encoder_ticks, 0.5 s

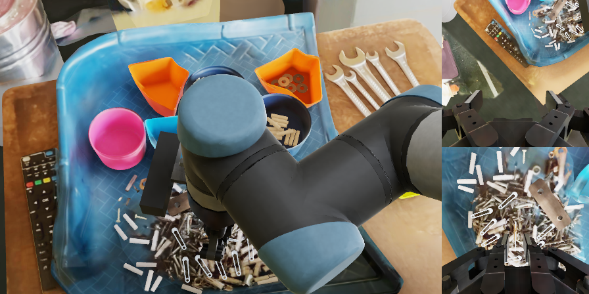R joints -156 -84 131 -137 -90 -44, 323 11 55, -1 0 -100, 93 -37 -1, 21. L joints -204 -116 115 -90 -90 17, 335 277 305, 0 0 -100, -66 -75 0, 85. Camera 84 58 742, 46 -9 -88, -19 -98 0
273,1096,3533,492,1026,1547,21,-275,730,3361,1029,1022,2242,85

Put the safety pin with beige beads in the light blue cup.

275,1116,3544,461,1026,1553,21,-275,730,3361,1029,1022,2242,85
